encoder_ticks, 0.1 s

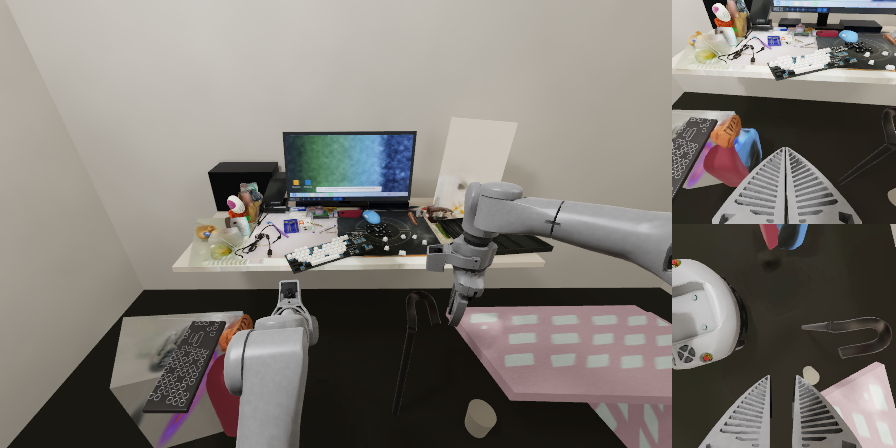R joints 25 -52 -85 -93 1 -57 77, 545 -279 101, 0 0 -100, 96 -28 0, 30. L joints 64 -23 20 -136 30 79 3, 522 126 109, 72 7 -69, 10 -99 0, 0. Base. Camera 46 25 668, 87 1 -50, 0 -100 -1
2331,1458,1076,986,2056,1398,2929,30,2777,1782,2272,496,2392,2946,2083,0,0,0,2048

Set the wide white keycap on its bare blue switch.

2331,1458,1076,986,2056,1398,2929,30,2777,1782,2272,496,2391,2946,2083,0,9,2,2048
